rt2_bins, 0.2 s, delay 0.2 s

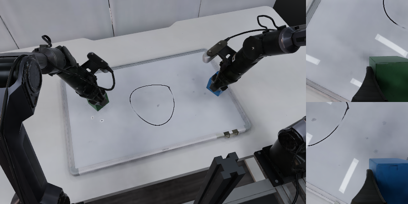R 271 -234 117, 30 15 -94, 47 -88 1, 49. L 345 154 97, 12 -30 -95, -87 -49 4, 49. Camera -193 132 774, 56 -17 -81, -30 -96 0

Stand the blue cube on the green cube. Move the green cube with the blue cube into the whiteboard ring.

0 135 128 132 127 130 131 166 125 105 129 128 128 128 165
